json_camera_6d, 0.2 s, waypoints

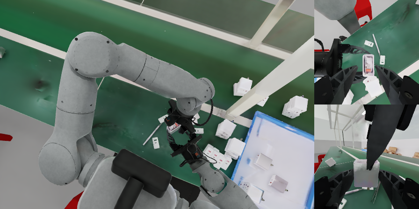R 73 103 889, -54 -78 31, 84 -51 17, 55. L 77 85 857, -16 46 87, -54 -78 32, 45. Camera 1014, 0 -30 -95
{"right": {"position": [0.073, 0.103, 0.889], "rotation": [-0.029, -0.353, -0.935, 0.841, -0.515, 0.168], "gripper": 0.055}, "left": {"position": [0.077, 0.085, 0.857], "rotation": [-0.830, 0.418, -0.369, -0.535, -0.782, 0.320], "gripper": 0.045}}

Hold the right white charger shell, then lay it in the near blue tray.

{"right": {"position": [0.073, 0.104, 0.889], "rotation": [-0.027, -0.350, -0.936, 0.841, -0.515, 0.168], "gripper": 0.015}, "left": {"position": [0.081, 0.070, 0.825], "rotation": [-0.830, 0.424, -0.363, -0.537, -0.783, 0.313], "gripper": 0.046}}
